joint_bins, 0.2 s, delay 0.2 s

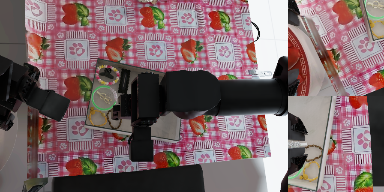R joints -55 -15 95 -97 41 1 80, 270 67 76, 0 0 -100, 6 100 0, 14. L joints -71 77 -107 -120 -15 22 -57, 312 336 104, 0 0 -100, -89 45 0, 82. Camera 154 212 858, 21 -25 -95, -8 -97 23

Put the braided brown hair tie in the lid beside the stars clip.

127 117 127 118 127 127 129 166 128 128 128 128 128 128 128 255
